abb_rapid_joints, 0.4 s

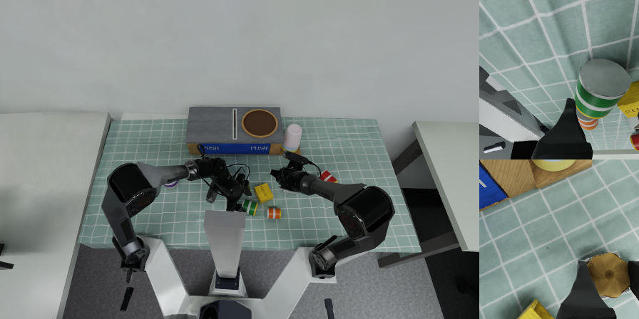R joints 36 88 -37 -48 35 95, 281 -218 62, 45 -20 -87, -39 -92 1, 39. L joints -47 105 -61 -40 41 -96, 181 -48 63, -13 -49 -86, 97 -26 0, 64. Camera -162 -24 914, 52 0 -85, 3 -100 2
T_ROB_R: MoveAbsJ [35.7,87.9,-36.6,-47.9,35.3,94.8], vmax, fine, tool0;
T_ROB_R: g_MoveTo 39.0;
T_ROB_L: MoveAbsJ [-47.2,104.9,-61.1,-40.3,41.4,-95.6], vmax, fine, tool0;
T_ROB_L: g_MoveTo 64.1;

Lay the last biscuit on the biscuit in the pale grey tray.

T_ROB_R: MoveAbsJ [36.4,86.4,-34.0,-49.8,34.9,98.0], vmax, fine, tool0;
T_ROB_R: g_MoveTo 0.0;
T_ROB_L: g_MoveTo 63.6;
